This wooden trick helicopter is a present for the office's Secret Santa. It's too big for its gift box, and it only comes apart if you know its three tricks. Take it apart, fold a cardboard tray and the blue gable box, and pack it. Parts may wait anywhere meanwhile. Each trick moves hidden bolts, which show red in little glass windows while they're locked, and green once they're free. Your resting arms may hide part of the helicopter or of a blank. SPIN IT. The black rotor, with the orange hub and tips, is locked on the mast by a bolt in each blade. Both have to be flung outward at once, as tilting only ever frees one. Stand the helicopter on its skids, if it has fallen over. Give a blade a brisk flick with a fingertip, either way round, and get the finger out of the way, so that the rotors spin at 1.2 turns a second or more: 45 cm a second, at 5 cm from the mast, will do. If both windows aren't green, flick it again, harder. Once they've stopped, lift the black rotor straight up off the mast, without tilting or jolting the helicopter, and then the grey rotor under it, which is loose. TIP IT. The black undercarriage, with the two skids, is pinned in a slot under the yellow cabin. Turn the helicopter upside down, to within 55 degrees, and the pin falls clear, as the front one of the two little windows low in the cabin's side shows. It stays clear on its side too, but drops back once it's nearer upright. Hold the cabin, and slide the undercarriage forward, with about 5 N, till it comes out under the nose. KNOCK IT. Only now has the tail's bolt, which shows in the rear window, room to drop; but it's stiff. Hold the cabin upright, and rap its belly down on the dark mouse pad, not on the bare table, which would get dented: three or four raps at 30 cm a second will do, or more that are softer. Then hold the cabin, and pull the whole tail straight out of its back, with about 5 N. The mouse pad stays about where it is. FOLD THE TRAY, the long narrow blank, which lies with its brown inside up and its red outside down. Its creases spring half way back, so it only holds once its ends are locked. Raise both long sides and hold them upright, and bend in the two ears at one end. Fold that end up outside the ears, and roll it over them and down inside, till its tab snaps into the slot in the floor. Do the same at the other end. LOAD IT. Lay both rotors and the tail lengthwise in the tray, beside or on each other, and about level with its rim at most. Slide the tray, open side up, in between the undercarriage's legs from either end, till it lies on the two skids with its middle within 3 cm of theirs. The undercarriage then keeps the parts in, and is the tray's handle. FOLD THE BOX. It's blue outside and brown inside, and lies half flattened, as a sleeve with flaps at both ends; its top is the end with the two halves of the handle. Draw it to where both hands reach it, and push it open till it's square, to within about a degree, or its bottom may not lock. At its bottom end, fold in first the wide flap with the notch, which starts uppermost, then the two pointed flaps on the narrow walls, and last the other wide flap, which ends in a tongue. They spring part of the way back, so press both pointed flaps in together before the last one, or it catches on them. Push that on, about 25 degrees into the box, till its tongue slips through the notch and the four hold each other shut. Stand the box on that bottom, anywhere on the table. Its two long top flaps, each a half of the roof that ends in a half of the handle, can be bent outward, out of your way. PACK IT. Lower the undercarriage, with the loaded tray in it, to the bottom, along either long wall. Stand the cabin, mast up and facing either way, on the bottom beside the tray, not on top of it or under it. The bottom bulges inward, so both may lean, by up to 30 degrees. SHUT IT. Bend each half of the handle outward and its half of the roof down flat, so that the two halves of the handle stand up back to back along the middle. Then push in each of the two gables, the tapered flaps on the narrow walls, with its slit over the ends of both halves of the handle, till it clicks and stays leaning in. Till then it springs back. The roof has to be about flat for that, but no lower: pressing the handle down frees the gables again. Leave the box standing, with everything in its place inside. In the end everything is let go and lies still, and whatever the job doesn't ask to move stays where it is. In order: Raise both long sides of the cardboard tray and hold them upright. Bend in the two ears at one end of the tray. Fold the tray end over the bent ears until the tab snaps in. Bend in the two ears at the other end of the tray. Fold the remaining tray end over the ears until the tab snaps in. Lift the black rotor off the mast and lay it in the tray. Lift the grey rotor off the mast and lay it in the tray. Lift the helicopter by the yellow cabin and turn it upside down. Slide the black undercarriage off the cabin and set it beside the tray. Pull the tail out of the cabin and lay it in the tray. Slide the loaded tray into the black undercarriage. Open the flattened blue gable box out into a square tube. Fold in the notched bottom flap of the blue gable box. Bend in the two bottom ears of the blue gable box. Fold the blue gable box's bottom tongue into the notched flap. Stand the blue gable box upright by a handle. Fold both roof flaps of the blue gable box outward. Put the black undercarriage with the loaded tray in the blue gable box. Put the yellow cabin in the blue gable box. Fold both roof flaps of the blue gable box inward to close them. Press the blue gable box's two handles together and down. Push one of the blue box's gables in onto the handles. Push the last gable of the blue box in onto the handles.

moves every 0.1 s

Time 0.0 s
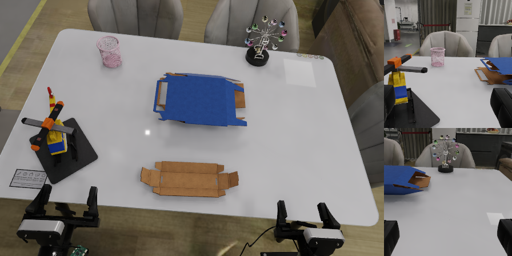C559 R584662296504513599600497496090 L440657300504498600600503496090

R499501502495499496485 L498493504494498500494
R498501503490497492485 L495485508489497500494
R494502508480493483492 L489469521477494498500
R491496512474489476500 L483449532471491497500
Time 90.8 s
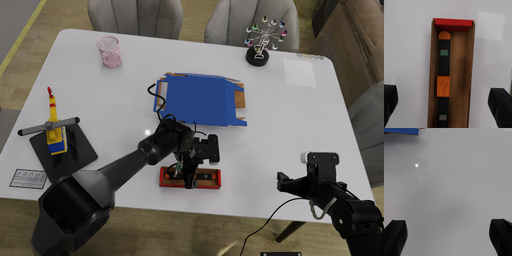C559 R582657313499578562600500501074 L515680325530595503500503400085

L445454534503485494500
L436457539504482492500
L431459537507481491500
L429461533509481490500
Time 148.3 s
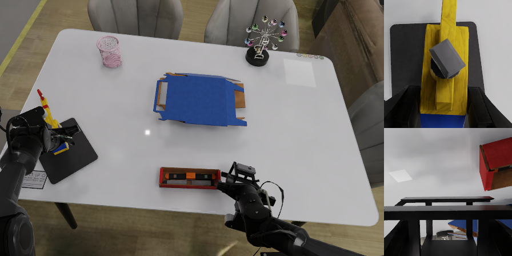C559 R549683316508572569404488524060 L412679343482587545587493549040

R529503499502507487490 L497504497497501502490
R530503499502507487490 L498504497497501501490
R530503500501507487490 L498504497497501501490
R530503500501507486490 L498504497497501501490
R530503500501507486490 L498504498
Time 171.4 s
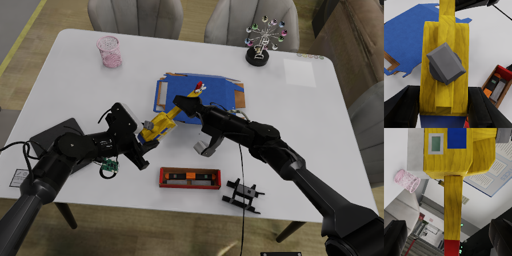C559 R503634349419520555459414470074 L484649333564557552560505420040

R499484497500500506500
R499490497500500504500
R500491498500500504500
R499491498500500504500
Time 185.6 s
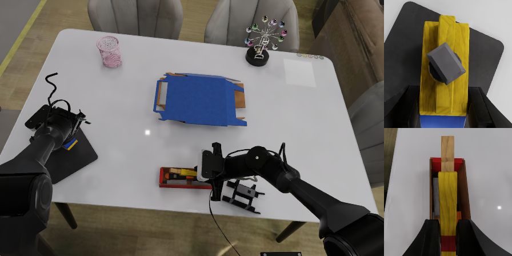C559 R516684321438578512505488599013 L412691351465590527554496584040

R496526496 L498517498
R497522498 L499510498
R499515498 L499505498
R499508498 L499504498
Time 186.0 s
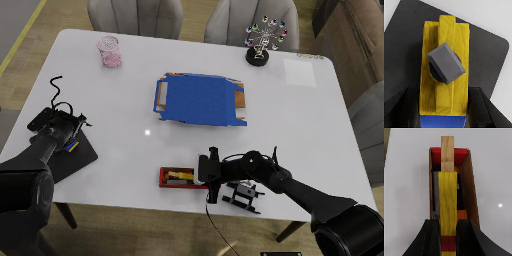C559 R515690321439578513506488599013 L412694351465590527554495584040

R499504497 L499504498
R500502496 L499504497
R500502496 L499504497
R500502496 L499504497
R500502496 L499504497
R500502496 L499504497
R500502496 L499503498
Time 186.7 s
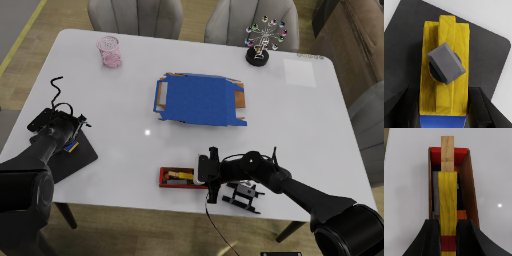C559 R515690321439578513506488599013 L412694351465590527554496584040

R500502496 L499502499
R500502497 L500502499
R499501497 L500502499
R499501498 L499502499
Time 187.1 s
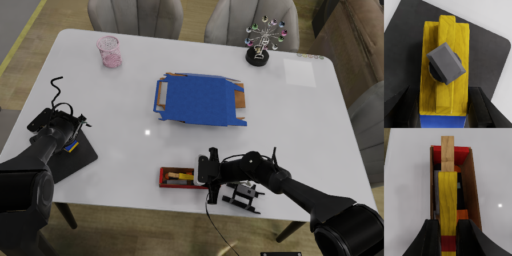C559 R515690321439579512505488599013 L412694351465590527553495584040

R499500498 L500502499
L500502499
L500502499
L500502499
L500502499
L500502499
L500502499
L500502499
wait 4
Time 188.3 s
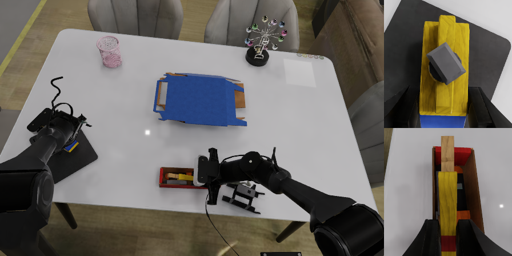C559 R515690320439578512505489599013 L412694351465590527553495585040

R500500500500500500527 L500501499500500500535
R500500500500500500527 L500501499500500500535
R500500500500500500520 L500501499500500500530
L500499500500499500510
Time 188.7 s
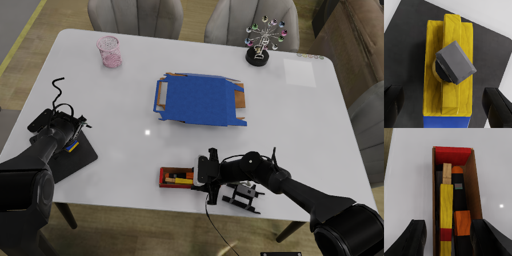C559 R515690320439578512505489599039 L412695351465590527554496584073

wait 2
L500498500
L500497500
L500497500
L501497500
R501481500 L505478497
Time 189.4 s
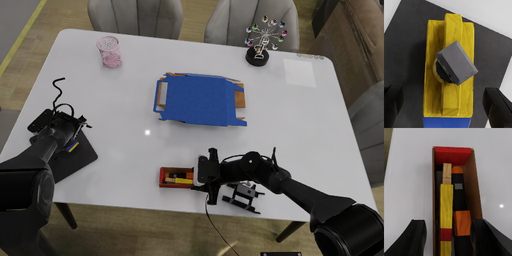C559 R515690320439579511504489599039 L412695351465590526554496584074

R502461499499501500500 L510459493
R509452502493510501500 L518454491498505499500
R517454505487519502500 L526458490496511497500
R526465507479530503500 L538480490491524495500
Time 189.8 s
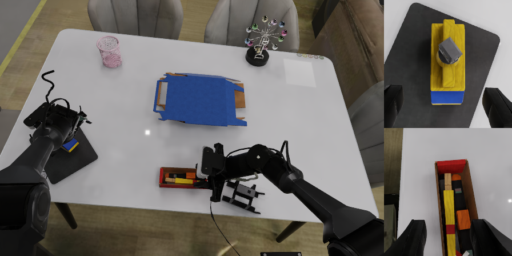C559 R518678319439579509515501599039 L416684348467591525559499581074

R531472509475536504500 L547498490487534494500
R532475509474539505500 L553508490486542493500
R531477509474540505500 L556512488486545492500
R530478508474540506500 L556511487488546491500
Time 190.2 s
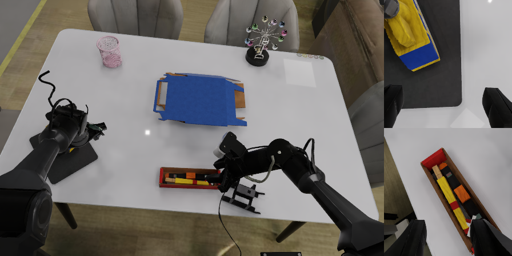C559 R528672320440579509553531579039 L431686344483596522588505548074

R530480507473541506500 L557510486490546490500
R530483506474541506500 L558507486493546490500
R530485505474541506500 L559506485494546489500
R529488504474541507500 L559503484497546488500
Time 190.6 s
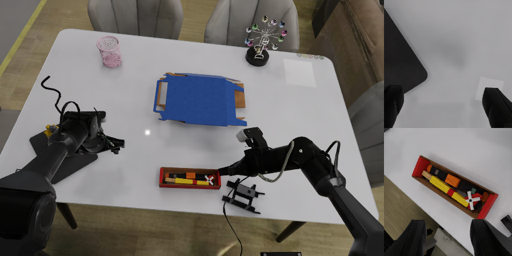C559 R538667320440579512577553536039 L446689339501599516600499498074

R529492502473541507500 L559502483499547487500
R528497499473541507500 L559500483501546486500
R527500498473541507500 L560498483503546485500
R526503497473541508500 L560495483506545484500
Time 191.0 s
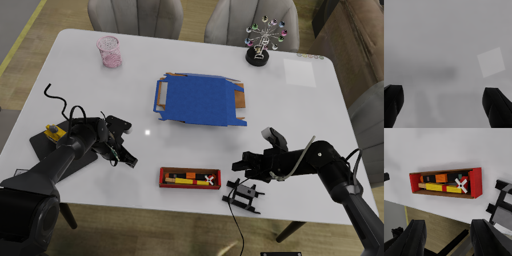C559 R547666318440578516576562483039 L461691334520597511584488448074

R526505497473541508500 L560493482507545483500
R525508496473541508500 L559490481510544483500
R524510496473541508500 L559488481511543482500
R523513495474542509500 L557487481513541481500
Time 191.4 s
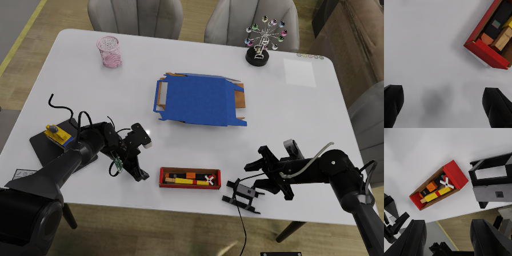C559 R555668314441579519553555435039 L476690328537593505546487412074

R523515494474542509500 L556485482515539480500
R522517493474542509500 L550484484514533481500
R521518495474542509500 L545483487513528483500
R520520495475542509500 L536485491510519486500
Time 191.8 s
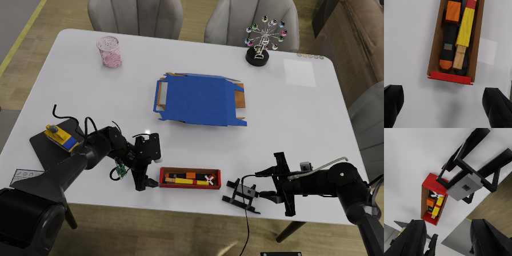C559 R561673310443579521512534407039 L487688324550586501507497400074

R520521495475542509500 L529486492506513487500
R517520495478537509500 L522488494502506490500
R515519496481533508500 L517489495500501491500
R511515498486524506500 L515490495498499492500
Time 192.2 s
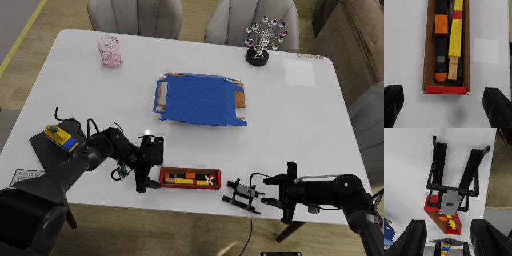C559 R565677306445580524476512404039 L489687323553585501497502400074

R508511500490518504500 L514490496498498492500
R506507501495511502500 L514490497498498492500
R504506502497507501500 L514490497498498492500
R503505502499504501500 L514490497498498492500
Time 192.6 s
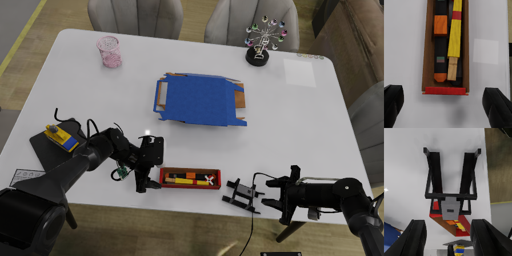C559 R567679306446580525463505407039 L489687323554584501497503400074

R502505502499503501500 L513490497497498493500
R502505502 L513490497497497493500
R502504502 L513490497497497493500
R502504502 L513490497497498493500
R502504502 L513490497497498493500
R502505502 L513490497498498493500
R502505502 L514490497498498493500
R502504501 L513490497497498493500
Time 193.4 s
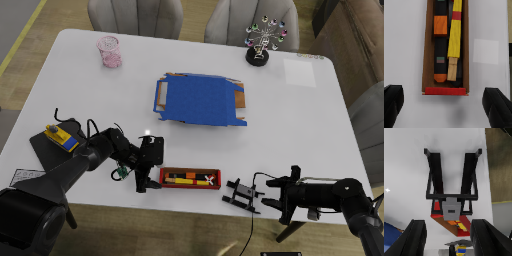C559 R567679306446580526462505408039 L490687323554584501497503400074

R502504501 L513490497497498493500
R501504501 L513490497497497493500
R501504501 L513490497497497493500
R501504501 L513490497497498493500
R501504501 L513490497498498493500
R501504501 L513490497498498493500
R501504501 L513490497498498493500
R501503501 L513490497498498493500
R501503500 L513490497498498493500
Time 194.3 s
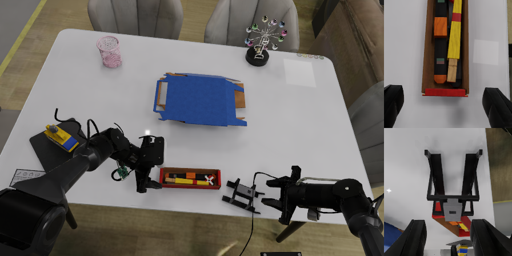C559 R567679306446580527461504408039 L490687323555584501497503400074

R501502500 L512492497497498493500
R500502500 L509494497497498494500
L506496497498499496500
L504497497498500498500
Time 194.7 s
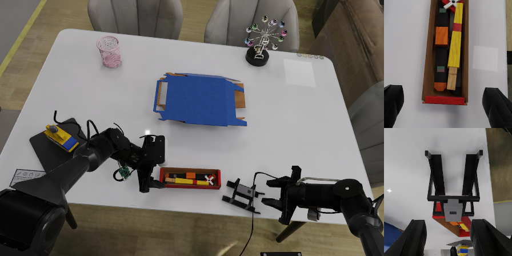C559 R567680306446580527461504408039 L492686323557582501499502400074

L503498497
L503498497
L503498497
L503498498
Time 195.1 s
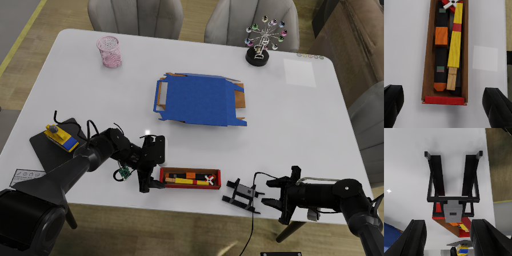C559 R567680306446580526461504408039 L492686323557582501499502400074

L503498498
L503498498
L503498499
L503498499
L502498499
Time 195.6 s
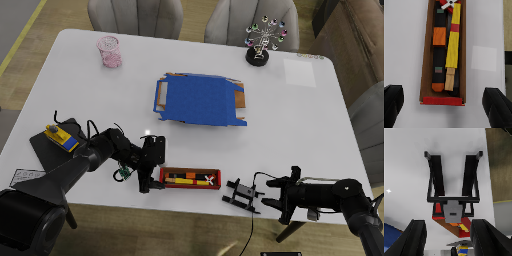C559 R567680306446580526461504408039 L492686322558582500499501400074

L502498500
L502498500
R500500500500500500540 L505505500
R500500500500500500540 L508513501
R500500500500500500535 L509523502
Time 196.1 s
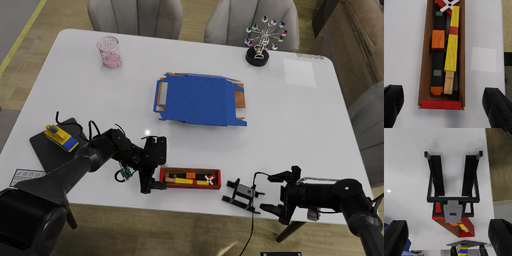C559 R567680306446580526461504408072 L493686322558581500498501400074

R500500500500500500515 L509532504500500499500
R494513501499500500505 L506534503
R487527501 L503532503
R484532503 L501521502
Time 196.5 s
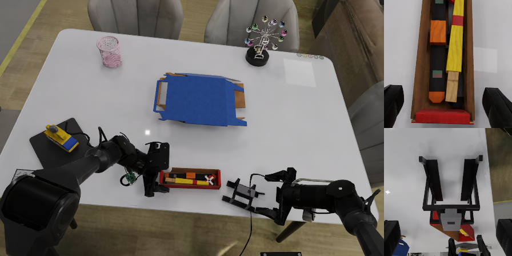C559 R565685306446580525460502408087 L495696323559581500498501400074

R485530504 L501512501
R486524506 L501505500
R487522505 L500503499
R491514503 L500503498
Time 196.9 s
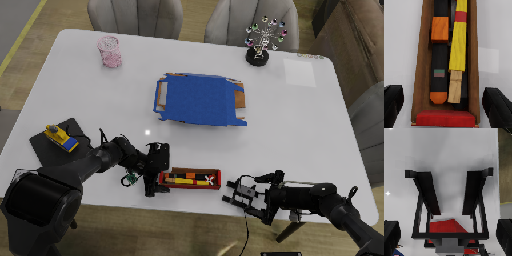C559 R561694308446580526459502409087 L496698323559581501498502400074

R495506501 L500503498
R498501500 L500504498
R498499499 L500503498
R498499498 L500503498
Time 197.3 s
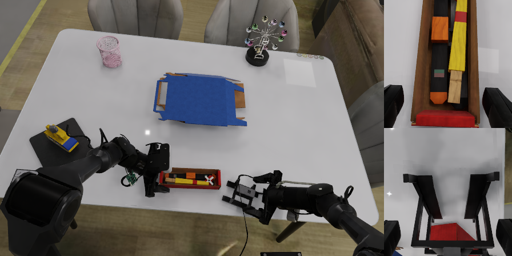C559 R560695309447580527459503409087 L496698323559581501498502400074

R498499498 L500503498
R499499498 L500503498
R499499498 L500503498
R499498498 L500503499
R498498498 L500502499
R498498498
R499499498
R499498498
R499498498
R499499498
R499498498
R499498498
R499498498
R499498498
R499499498
R499499498
R499498498
R499498498
R499499498
R499499498
R499499498500498500495 L500500500500500500495
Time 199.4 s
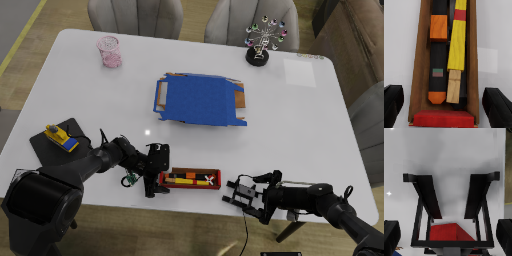C559 R560695309447580526459503409086 L496698323559581500498501400073

R499499498500498500495 L500500500500500500495
R499498498500498500492 L500500500500500500492
R499498498500498500492 L500500500500500500492
R499499498500498500492 L500500500500500500492
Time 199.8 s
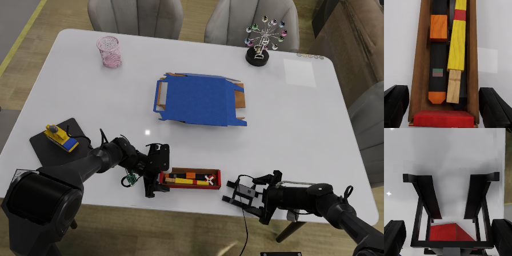C559 R560695309447580526459503409077 L496698323559581500498501400064

R499498498500499500492 L500500500500500500492
R499498498500499500492 L500500500500500500492
R499498498500499501492 L500500500500500500492
R499498498500499500492 L500500500500500500492
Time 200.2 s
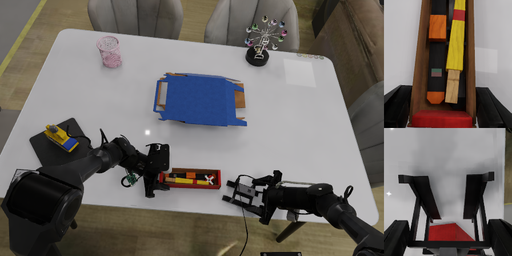C559 R560695309447580526459503409069 L496698323559581500498501400055

R498499498500498500495 L500500500500500500492
R498499498500498500495 L500500500500500500495
R499498498500499500506 L500500500500500500495
R499498498 L500500500500500500506
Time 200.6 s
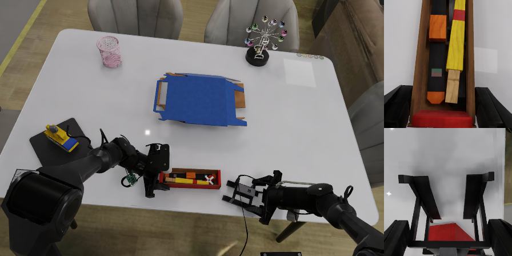C559 R560695309447580526459503409069 L496698323559581500498501400054

R499498498
R499498498
R499498498
R499499498
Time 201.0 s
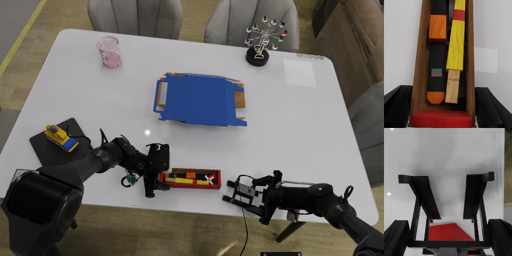C559 R560695309447580526459503409069 L496698323559581500498501400054

R498499499
R498499499
R498499499
R499493501500498501500 L500496500
R500487503500496501500 L500491500
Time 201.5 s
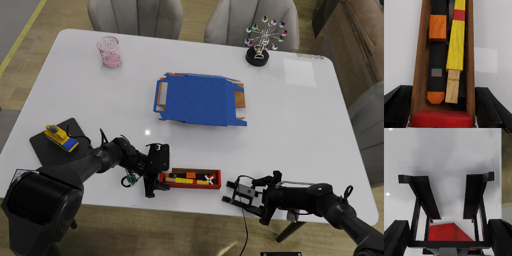C559 R560695308446581525460502408069 L496698323559581500498501400054

R501487515500490500500 L500489500
R503490527501484500500 L500488500
R504498527501485500500 L500489501
R504504520501488500500 L501489502
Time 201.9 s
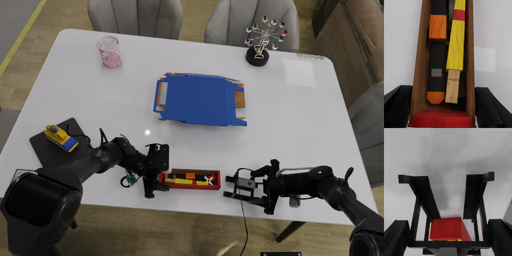C559 R560692314443581517473502404069 L495698322558581499499500400054

R502507511501493500500 L501490502
R502509507501496500500 L501490503
R501505505 L507490501501498499500
R501501506 L512491498501496500500
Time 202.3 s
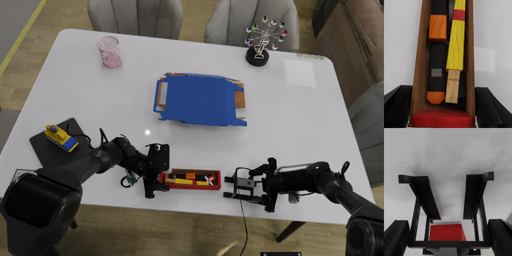C559 R561695315443581513480501402069 L496697321558581499499499400054

R501501505 L516491496502494500500
R501501505 L517492496502493500500
R501501505 L511493499502494500500
R501501505 L506493503502495499500
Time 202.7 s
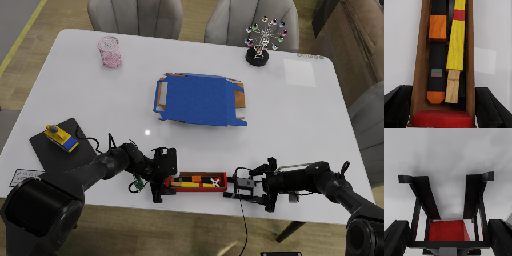C559 R561695315442581513480502402069 L500697319557582501503499400054

R501501505 L502493505502497499500
R501501504 L501493505502498499500
R502500503 L501493505502498499500
R502500502 L501493505502498499500
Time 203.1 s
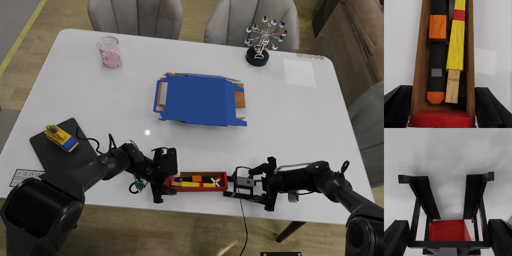C559 R560695316442580513480502402069 L500697319557582501504499400054

R502500502 L501493505502498499500
R502500502 L501493505502498499500
R502500502 L501493505502498499500
R502501501 L500494505
L500495504
L500497503
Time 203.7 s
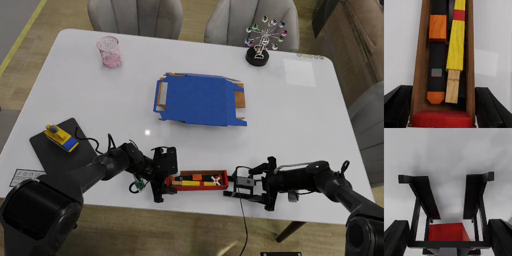C559 R561695316442580514480502402069 L501696319558581503505500400054

L500498503
L500498503
L500498503
L500498503
L500498503
L500498503
L500498503
L500498503
L500499502
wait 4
L501502493501498499500
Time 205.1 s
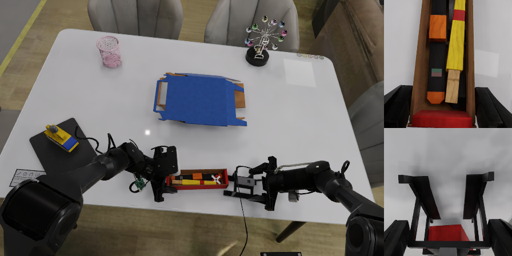C559 R561695317442580514479502402069 L501695320558581504506500400054

L503504486502495498500
L505505486501496499500
L508504489
L509503493
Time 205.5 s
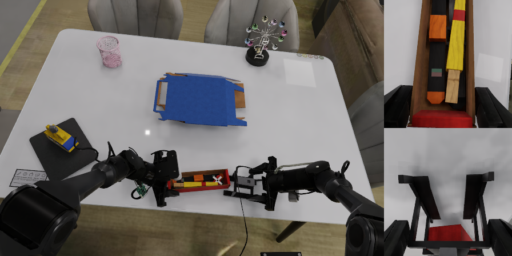C559 R561695317442580514479502402069 L502696317559580508511502401054

L509502494
L509502494
L508502494
L506502492
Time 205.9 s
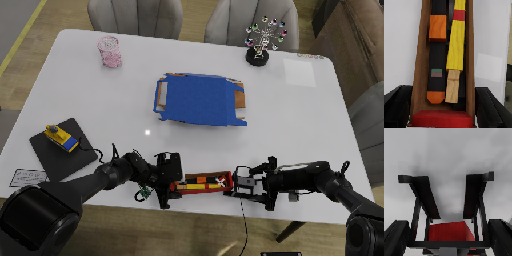C559 R561695317442580514479502402069 L504696316559580508510502401054

L504502490
L502502489
L500503487
L499504488
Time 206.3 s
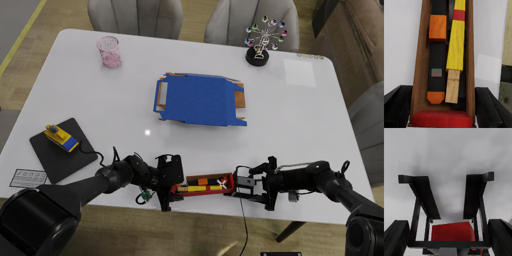C559 R561695317442580514479502402069 L505695314559580508511502401054

L499504489
L500503491
L501503493
L503504494
